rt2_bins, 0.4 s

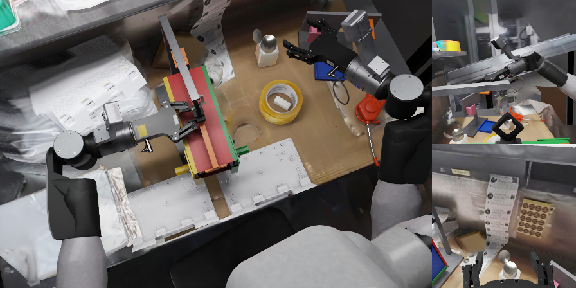R 465 -323 252, 92 25 -29, 26 -97 -2, 70. L 420 -41 233, -19 -98 -3, -98 20 -5, 22. Camera 135 75 1077, 24 -13 -96, -49 -87 0

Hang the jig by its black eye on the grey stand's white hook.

0 128 128 128 128 128 128 0 129 127 129 127 126 128 255
